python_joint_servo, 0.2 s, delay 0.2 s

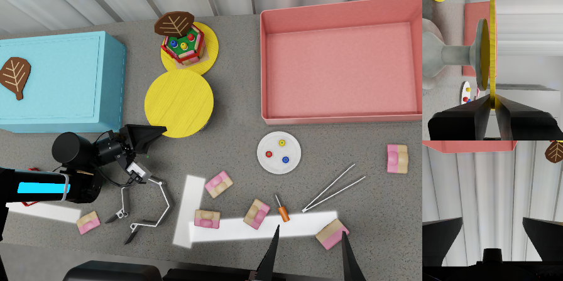R joints 0 3 1 0 4 -2, 248 -257 278, 100 -4 -9, 4 100 2, 84. L joints -9 148 58 84 61 97, 427 34 109, 35 -93 -6, 2 -6 100, 5. Camera 322 -210 726, 13 21 -97, 3 -98 -21
right.servo_j([0.007, 0.059, 0.010, 0.005, 0.064, -0.027])
right.gripper.move(0.084)
left.servo_j([-0.151, 2.591, 1.012, 1.465, 1.066, 1.694])
left.gripper.move(0.005)

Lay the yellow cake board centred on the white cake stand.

left.servo_j([-0.151, 2.594, 1.011, 1.466, 1.066, 1.694])
left.gripper.move(0.024)
